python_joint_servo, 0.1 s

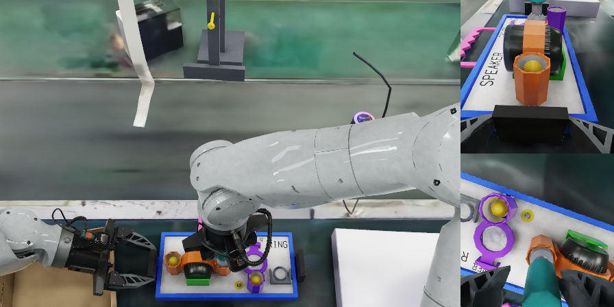R joints 40 -79 -36 -113 15 -26 52, 303 8 120, 0 -3 -100, -31 95 -3, 44. L joints 146 30 -96 -102 -65 -36 -39, 304 165 40, 0 -87 -50, -100 0 0, 56. Camera 0 11 855, 58 -1 -81, 0 -100 1
right.servo_j([0.703, -1.374, -0.632, -1.975, 0.268, -0.461, 0.909])
right.gripper.move(0.044)
left.servo_j([2.554, 0.527, -1.681, -1.783, -1.138, -0.630, -0.685])
left.gripper.move(0.056)

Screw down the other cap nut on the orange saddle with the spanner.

right.servo_j([0.681, -1.356, -0.616, -1.975, 0.156, -0.553, 0.863])
right.gripper.move(0.039)
left.gripper.move(0.014)
